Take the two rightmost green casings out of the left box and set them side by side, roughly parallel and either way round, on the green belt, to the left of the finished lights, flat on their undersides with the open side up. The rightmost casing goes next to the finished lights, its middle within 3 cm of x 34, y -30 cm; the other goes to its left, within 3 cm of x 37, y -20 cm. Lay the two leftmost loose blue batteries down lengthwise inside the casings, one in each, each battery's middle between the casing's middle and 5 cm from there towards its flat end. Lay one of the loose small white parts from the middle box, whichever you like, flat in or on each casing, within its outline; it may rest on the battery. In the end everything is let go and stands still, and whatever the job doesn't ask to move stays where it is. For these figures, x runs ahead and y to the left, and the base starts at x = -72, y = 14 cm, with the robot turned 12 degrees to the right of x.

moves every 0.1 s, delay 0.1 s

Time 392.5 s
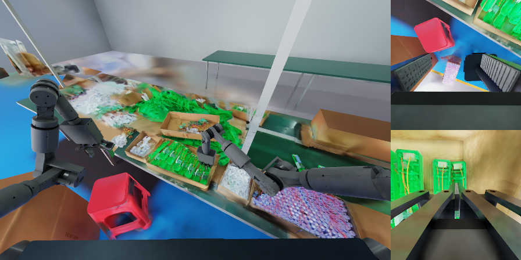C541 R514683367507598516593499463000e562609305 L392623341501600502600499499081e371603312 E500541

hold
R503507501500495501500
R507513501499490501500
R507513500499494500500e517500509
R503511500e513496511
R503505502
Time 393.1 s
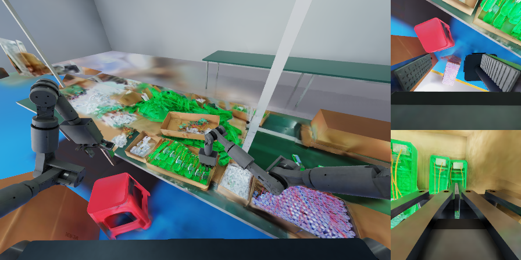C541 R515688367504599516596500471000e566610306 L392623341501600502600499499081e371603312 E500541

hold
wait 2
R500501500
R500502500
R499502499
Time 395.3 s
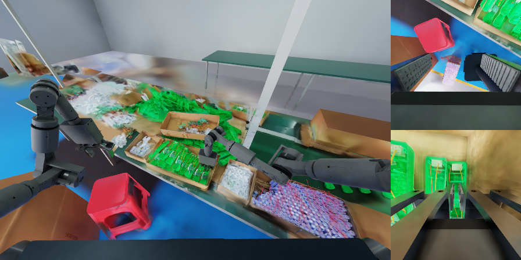C541 R515689369504598517596501471008e571606313 L392623341501600502600499499081e371603312 E500541

R500500500500500500511e505494507
R500495500500500500511e507494509
R502490501500500500511
R499480501500500501511
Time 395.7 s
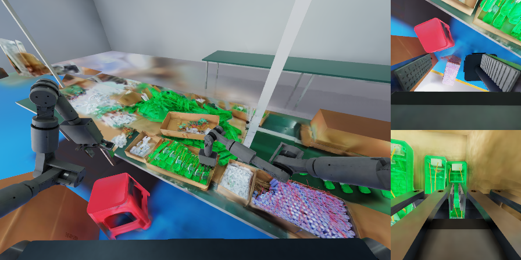C541 R515689368504599516595501470008e572604315 L392623341501600502600499499081e371603312 E500541

R500471500500500500511
R499482501500500500511
R498496501500500500511
R499500499500500500511
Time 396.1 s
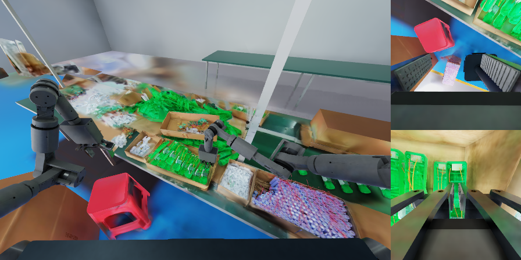C541 R514680368504599517596501471008e573603316 L392623341501600502600499499081e371603312 E500541

R499500499500500500511e504497504
R500500499500500500511
R500500499500500500511
R499500500500500500511
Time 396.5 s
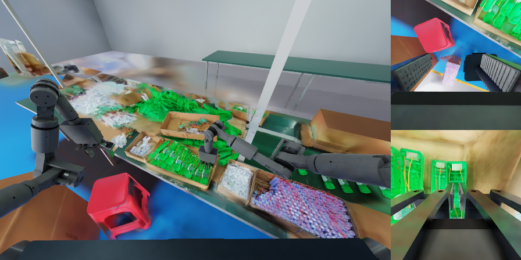C541 R515681367505599516596500471008e574602317 L392623341501600502600499499081e371603312 E500541

R500500500500500500511
R500500500500500500511
R500500500500500500511
R500500500500500500511
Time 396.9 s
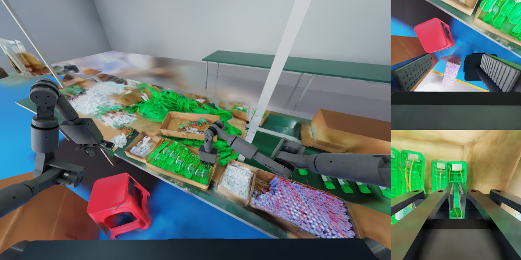C541 R515681367504599516596500471008e574602317 L392623341501600502600499499081e371603312 E500541

R500500500500500500511
R500500500500500500511
R500482500500500500511
R500464500500500500511
R511455499500500501511
R523451495500501501511
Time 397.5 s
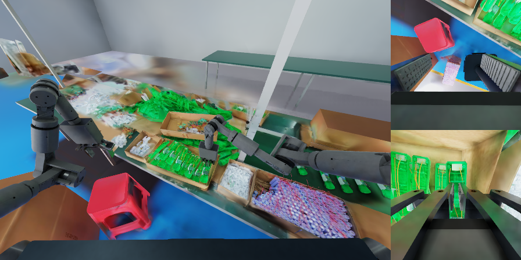C541 R516671366505599515596500471008e576600319 L392623341501600502600499499081e370603312 E500541

R541471491501502500511
R555492487501502500511
R562500485500502499511
R562502483500503499511
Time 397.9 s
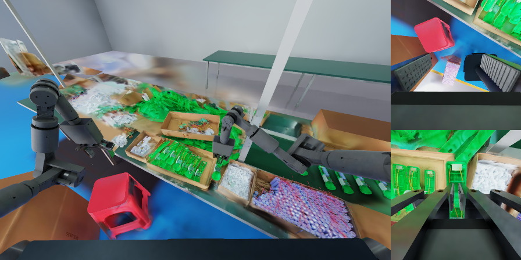C541 R534660362505599516595501469008e593602320 L392623342501600502600499499081e371603312 E500541

R561502483500503500511
R562503483500502500512
R562503485500503499512
R563502487500503499512e552503475
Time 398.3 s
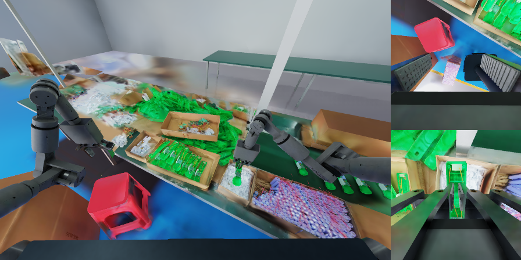C541 R560660355505599516594501466008e617605314 L392623342501600502600499499081e371603312 E500541

R563502494500502499512
R564504499500502499512
R563505507500502499512
R563505513500502499512
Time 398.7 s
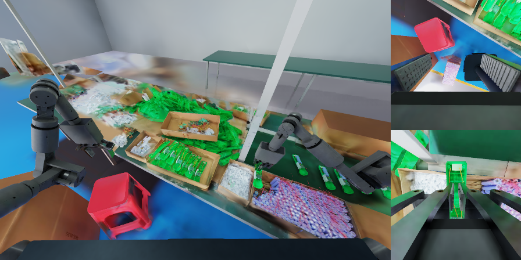C541 R586661354506599516593501463008e638603304 L392623342501600502600499499081e371603312 E500541

R560505521500503499512
R558506527500503499512
R556506530500502500512
R554505531499502500512
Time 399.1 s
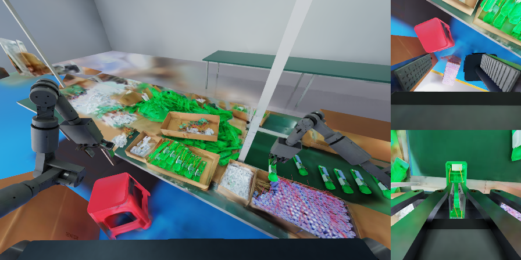C541 R610663365506598516592501461008e652597299 L392623342501600502600499499081e371603312 E500541

R553507532499502499512
R551508533500502499512e501495505
R546518534500502500511e493501508
R539527535500501501511
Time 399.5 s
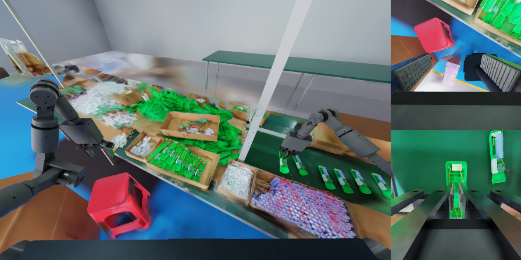C541 R633667379507598516591500459008e655592300 L392623342501600502600499499081e371603312 E500541

R528538531499501500511
R517546528499501500511
R505541516500500501511
R499535505500500501511
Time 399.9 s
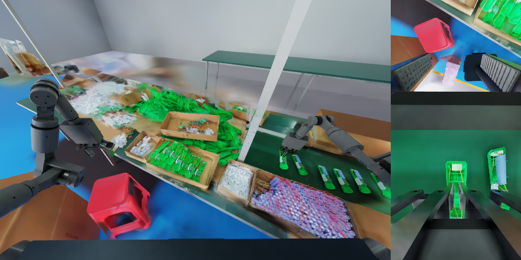C541 R645683393508598516591500458008e647594307 L392623341501600502600499499081e371603312 E500541

R500524500500500500511
R499513499500500500511
R499506500500500500511
R500502500499500500511
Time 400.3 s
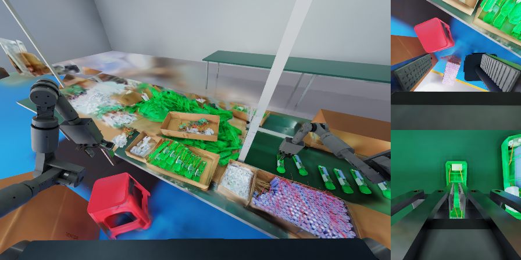C541 R645693393507599515591500458008e643597309 L392623342501600502600499499081e371603312 E500541

R499501500500500500492
R499500500500500500492
R500501499500500500494
hold
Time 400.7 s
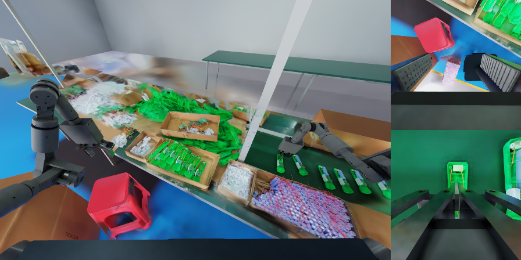C541 R644692394507598516591500458000e642596309 L392623342501600502600499499081e371603312 E500541

hold
R500500500
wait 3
R499482498
R498463497
R493456484
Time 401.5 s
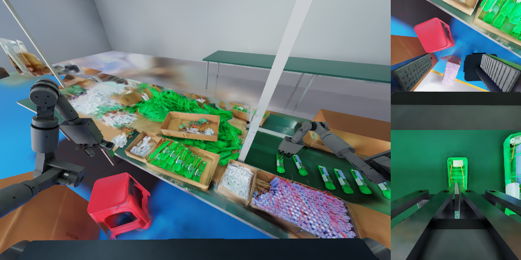C541 R643688392507599515591500458000e645596307 L392623342501600502600499499081e371603312 E500541

R487454471
R478462465501499499514
R471471460500500499506
R461482462500500500507e501513483
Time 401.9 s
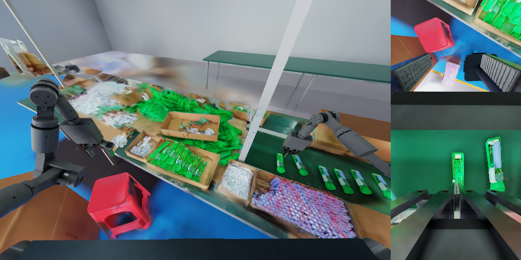C541 R635670380507598516591500458003e654594300 L392623342501600502600499499081e371603312 E500541

R453491466e491520489
R449497467500500500505
R447497469500500500505
R446499470500500501507
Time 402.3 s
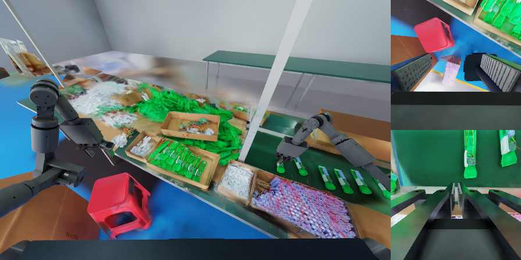C541 R616666364508598515590499456006e651600296 L392623342501600502600499499081e371603312 E500541

R445498473501500500505
R441498478500499500507
R438498485500499501505
R437497494501500501506
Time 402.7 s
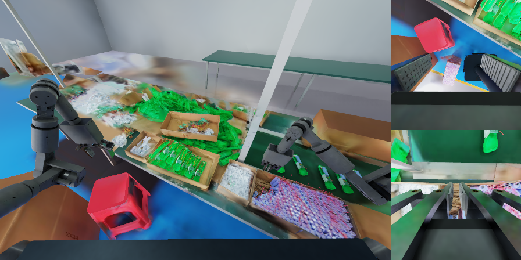C541 R592666353509598515590499456012e638608298 L392623342501600502600499499081e371603312 E500541

R436498499
R436498506
R438498511
R438497516500500501500
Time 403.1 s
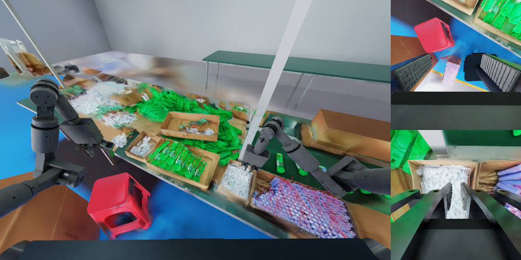C541 R566665353508598516590500456016e616612306 L392623341501600502600499499081e371603312 E500541

R439498518
R439497519500501500500
R440497518
R439498518e441483511
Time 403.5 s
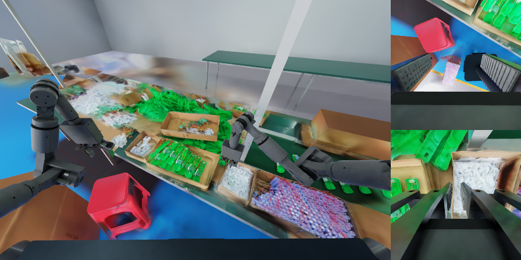C541 R540664361508598516589500454016e592608314 L392623341501600502600499499081e371603312 E500541

R440498518
R445512516
R450526514
R469542506
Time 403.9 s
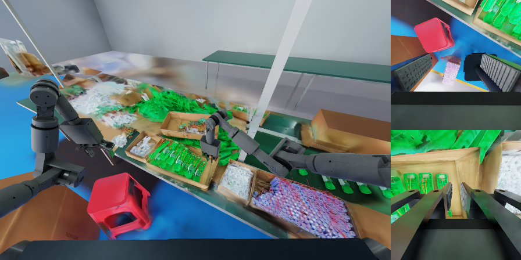C541 R515668370507598517589501454016e570601317 L392623341501600502600499499081e371603312 E500541

R487554502
R497534498e495499499
R501508496e501497503
R500499502
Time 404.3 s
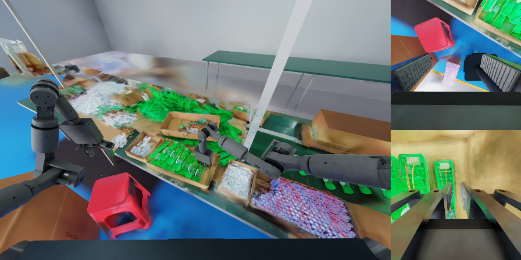C541 R510685369508598515589499455016e563600315 L392623341501600502600499499081e371603312 E500541

R500499501
hold
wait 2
R502506501500497500500
R503511501500493500500
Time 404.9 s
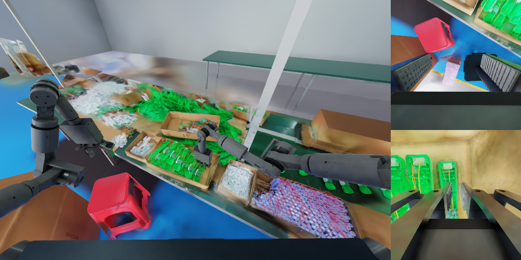C541 R509684370507598516590501456016e563600315 L392623341501600502600499499081e371603312 E500541

R503511500500495500500
R501510500
R500507500e501493506
R500504499e502492508
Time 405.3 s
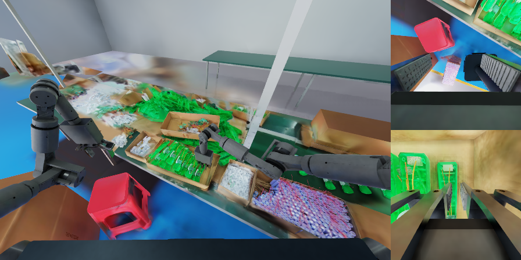C541 R510689371506598517592501460016e564600315 L392623341501600502600499499081e371603312 E500541

R502500502500500499492
R501499501500500500492
R499500500500500500486
hold
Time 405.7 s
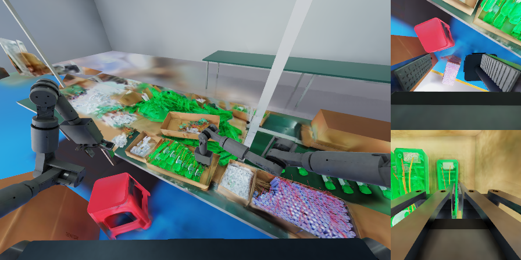C541 R510689371506598516592501460003e565598317 L392623341501600502600499499081e371603312 E500541

hold
Re503494506
R502496500e506494507
R505491501
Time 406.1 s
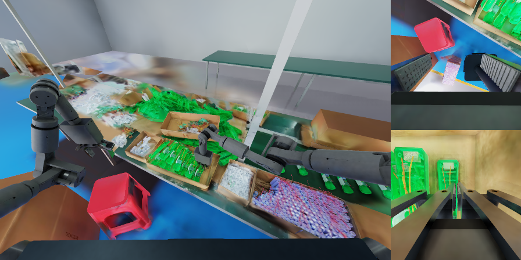C541 R510689370507598516592500461002e566597318 L392623341501600502600499499081e371603312 E500541

R504479498
R504468497
R501480499
R500496501
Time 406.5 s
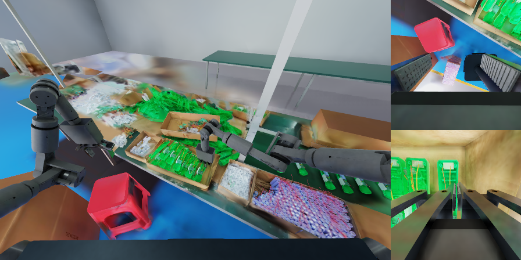C541 R512680370507598516592500460002e569597320 L392623341501600502600499499081e371603312 E500541

hold
hold
hold
hold
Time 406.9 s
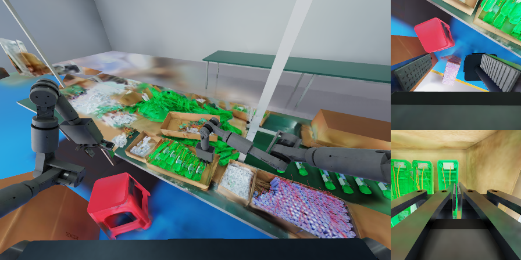C541 R512679370507598516592500461002e570596321 L392623341501600502600499499081e371603312 E500541

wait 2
R500481500
R500461500
R515455497
R530455492
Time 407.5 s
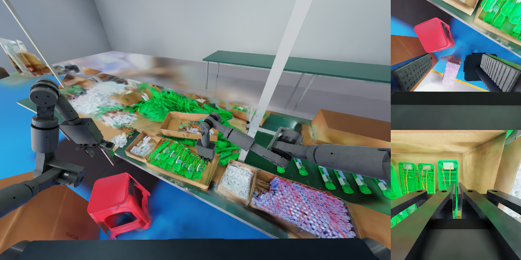C541 R514669368507598516592499461002e573595323 L392623341501600502600499499081e371603312 E500541

R546475488
R559496483
R563502481
R565503481
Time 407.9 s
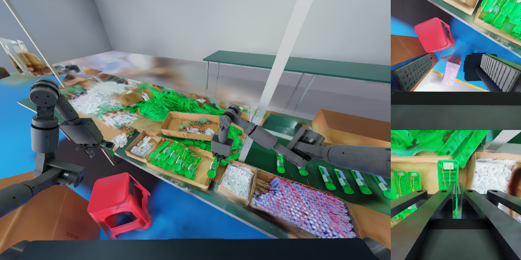C541 R534660363507598516592500461002e593598324 L392623342501600502600499499081e371603312 E500541

R563502481500501500498
R563502480e557511477
R564502483e557507475
R564502486
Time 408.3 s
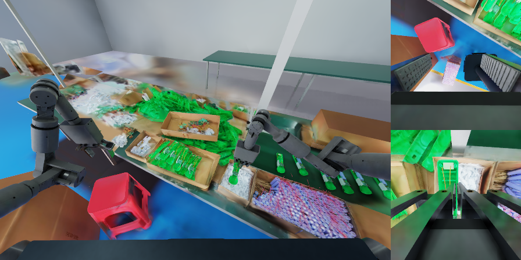C541 R560660354507598516592500460002e619602316 L392623342501600502600499499081e371603312 E500541

R566503498
R566504508500501499498
R561504522
R557506533
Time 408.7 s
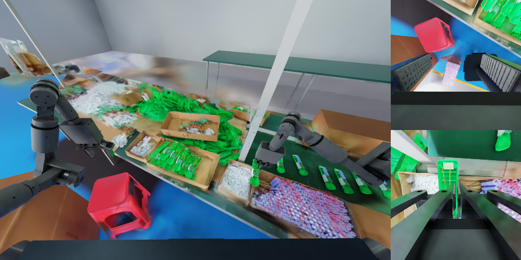C541 R587661355506599516592501460002e641598308 L392623342501600502600499499081e371603312 E500541

R548505542
R543505548
R539506550
R539507550500502500498e491495513
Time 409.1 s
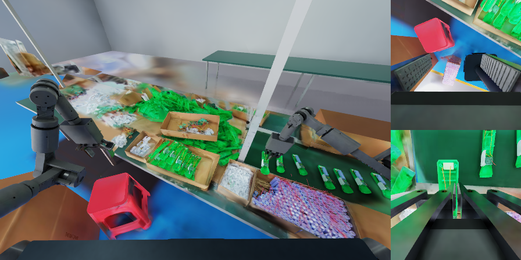C541 R607664374507599516592500460002e648591308 L392623342501600502600499499081e371603312 E500541

R536516548e484500515
R532524546
R523535540
R519546533
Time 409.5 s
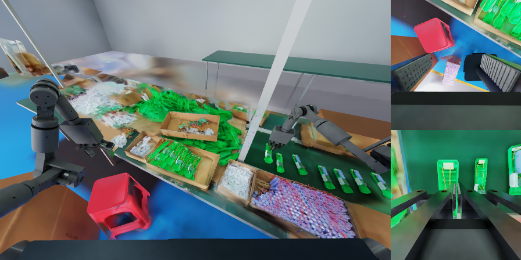C541 R622672396507598517591500459002e642590314 L392623342501600502600499499081e371603312 E500541

R509543519
R502538506
R498525501
R497513500
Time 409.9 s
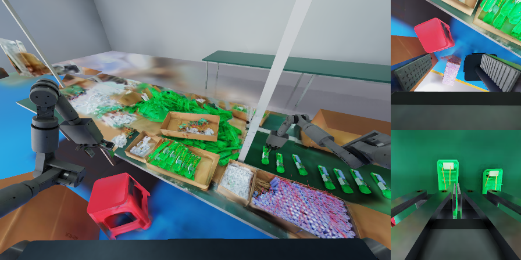C541 R626689404507598516591500458002e632592320 L392623341501600502600499499081e371603312 E500541

R499507499
R499502499
R500500500500500500514
R500501500500500500514
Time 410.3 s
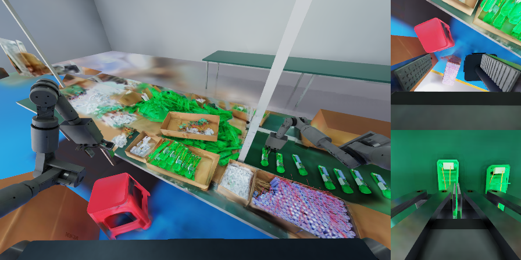C541 R626692403508599515591500458002e630592320 L392623342501600502600499499081e371603312 E500541

R500501500500500500513
R500500500500500500505
hold
hold
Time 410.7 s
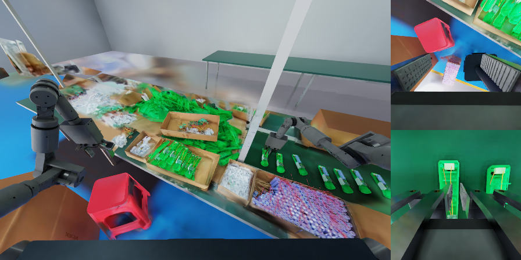C541 R626692403508598516591500458014e631592320 L392623342501600502600499499081e371603312 E500541

R499481498
R497461496
R489461478
R479469459499500500500
R476477449498499500505
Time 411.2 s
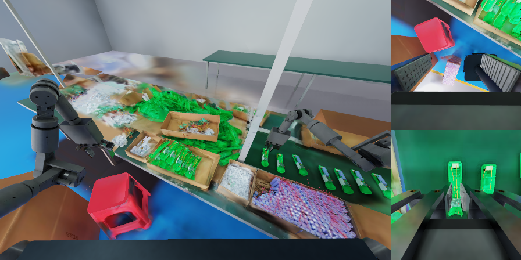C541 R621677397507598516591501457014e639591315 L392623341501600502600499499081e371603312 E500541

R475483446499499500505
R474484446499499500506e514513474
R473484446e508514478
R471485446498500501505
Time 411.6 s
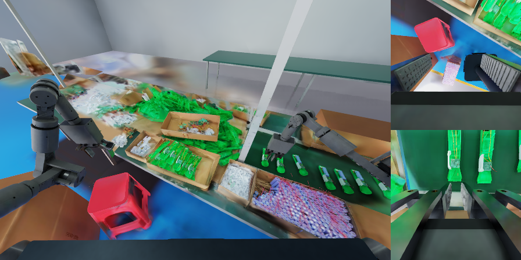C541 R610669373507599513591499458019e647595305 L392623342501600502600499499081e371603312 E500541

R469484447497500502500
R467486449495500503500
R464488449492500504500
R459491452488501506500
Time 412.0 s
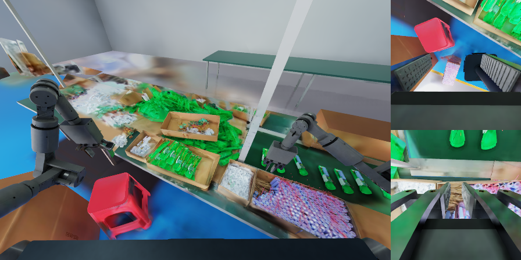C541 R596663350503600506590500457021e647599301 L392623342501600502600499499081e371603312 E500541

R455492454485501508500
R465514467488501507500
R476537479491501505500
R490525487495501502500
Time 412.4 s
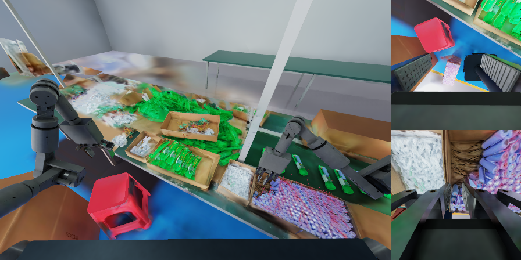C541 R580666333493599488590501456021e640605301 L392623341501600502600499499081e371603312 E500541

R497506495
hold
hold
hold
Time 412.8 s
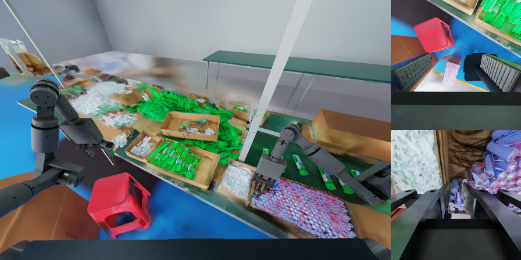C541 R578671329493598484590499455021e638609298 L392623342501600502600499499081e371603312 E500541

R501506501
R502513503
R502515502
R500513501
R500513500
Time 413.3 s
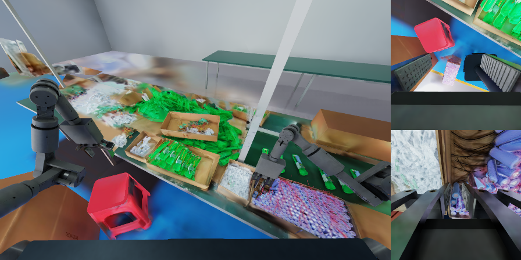C541 R579674332492599486590501456021e638609297 L392623342501600502600499499081e371603312 E500541

R501513499
R497507499
R496504498
R497501497
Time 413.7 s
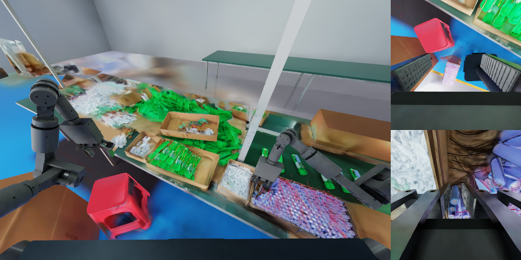C541 R578679331493599485589500455021e637610296 L392623342501600502600499499081e371603312 E500541

R497500496
R497500495
R497500494
R497500495
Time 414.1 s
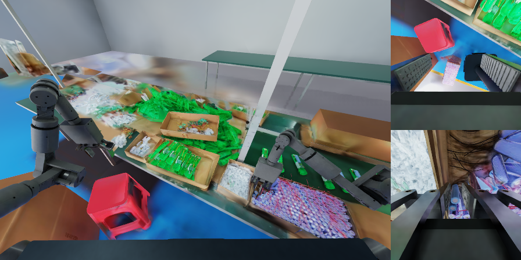C541 R578679330493599485589500455021e637611295 L392623342501600502600499499081e371603312 E500541

R497500496
R498500497
hold
hold
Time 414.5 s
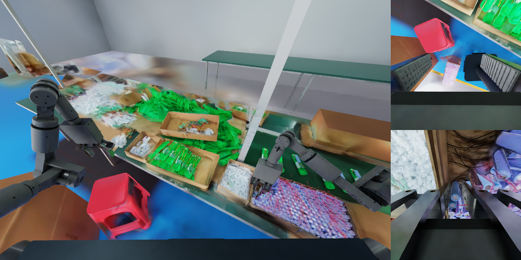C541 R577679329493599485589500455021e637612295 L392623342501600502600499499081e371603312 E500541

hold
R499500499
R498499498
R498499498
R498500497
R498500497
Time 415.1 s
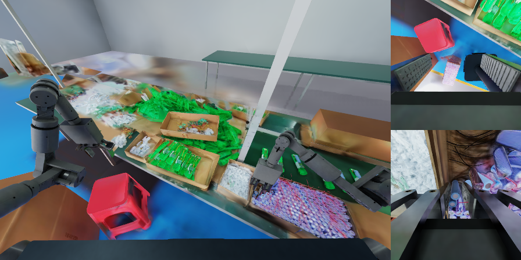C541 R577679328493599485589499454021e636612295 L392623342501600502600499499081e371603312 E500541

R498500498
hold
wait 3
R500500500500499500496
hold
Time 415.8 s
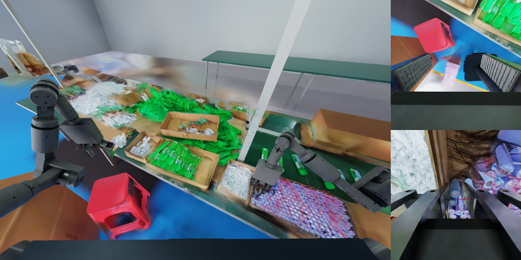C541 R576679327493599485589499455021e636612294 L392623342501600502600499499081e371603312 E500541

hold
hold
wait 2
R500500500500500500490
R500500500500500500490
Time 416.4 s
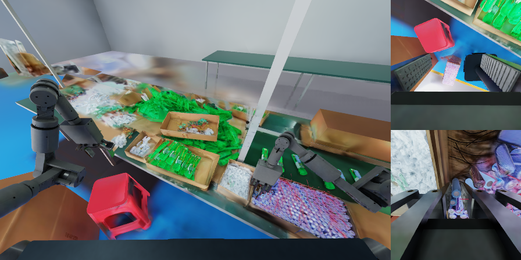C541 R576679327493599485590500456017e636612294 L392623342501600502600499499081e371603312 E500541

R500500500500500500492
R500500500500500500492
R500500500500500500492
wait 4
R501483501
R501465503
